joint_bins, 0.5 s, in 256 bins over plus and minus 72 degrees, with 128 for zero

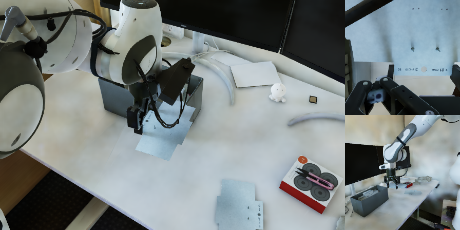R joints -44 3 42 -132 -1 134 -91, 508 -23 166, -3 1 -100, -100 -1 3, 79. Camera -72 -336 915, 62 25 -74, 38 -93 0

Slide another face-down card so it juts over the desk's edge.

136 122 133 118 134 133 118 194
